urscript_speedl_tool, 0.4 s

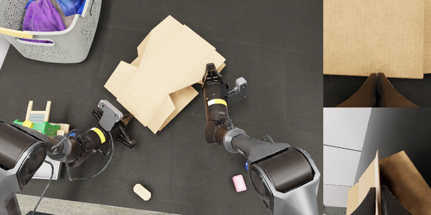R 150 755 423, 0 22 98, 23 95 -21, 4. L -101 837 292, 56 57 61, 74 -1 -67, 0. Camera 854, 0 93 36, 100 0 0

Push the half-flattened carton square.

speedl(in_tool([-0.016, -0.036, -0.033, 0.00, 0.00, 0.00]), a=5) # right
rq_move(255) # right
speedl(in_tool([0.000, 0.000, 0.000, 0.00, 0.00, 0.00]), a=5) # left
rq_move(255) # left
